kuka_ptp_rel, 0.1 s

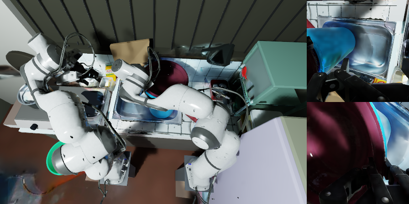R joints 28 14 30 -89 -30 91 25, 434 111 368, 24 -34 -91, -52 74 -41, 19. L joints 38 -22 -6 -111 -23 77 27, 376 407 485, 1 -41 -91, -3 91 -41, 89. Camera -109 25 1225, 46 3 -89, 7 -100 0

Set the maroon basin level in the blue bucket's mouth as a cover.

R: PTP_REL {A1 0.08, A2 -0.10, A3 -0.14, A4 -0.13, A5 0.09, A6 0.14, A7 0.01}
R: GRIP(0.0)
